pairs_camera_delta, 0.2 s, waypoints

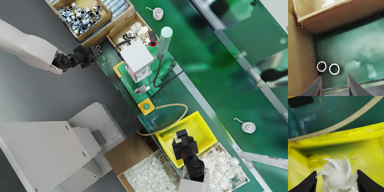R 167 200 970, -14 -38 91, 95 -30 2, 51. L -256 -220 1078, 50 -38 78, 40 90 18, 33. Camera 1117, -1 -11 -99

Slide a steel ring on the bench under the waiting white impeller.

R: position x=+0 y=+0 z=+0 rotation rx=-0.1 ry=+0.0 rz=+0.0 grip=-41 | L: position x=+1 y=+1 z=+1 rotation rx=-0.2 ry=+0.0 rz=-0.2 grip=+1
